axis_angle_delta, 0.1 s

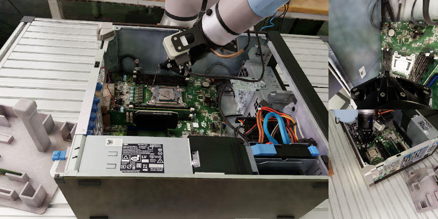R 288 -58 93, -33 -49 -80, 92 1 -39, 1. Camera 810 -105 492, -67 7 -73, 2 100 8

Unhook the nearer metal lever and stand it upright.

position: 0.0 -0.7 0.2; gripper: 0.0
